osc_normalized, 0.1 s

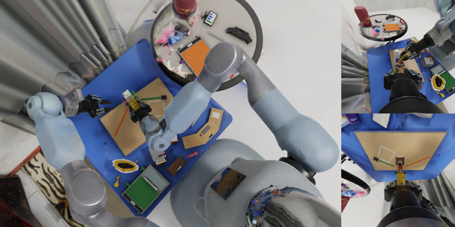R 540 -3 135, 69 -12 -72, 18 98 1, 32. L 584 70 199, -29 -49 -82, -90 43 7, 24. Camera 267 52 1304, 10 -11 -99, -73 -69 0

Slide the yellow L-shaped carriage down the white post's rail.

[-0.007, 0.004, -0.010, 0.002, 0.006, 0.001, 1.00, 0.000, 0.000, 0.000, 0.000, 0.000, 0.000, 0.53]
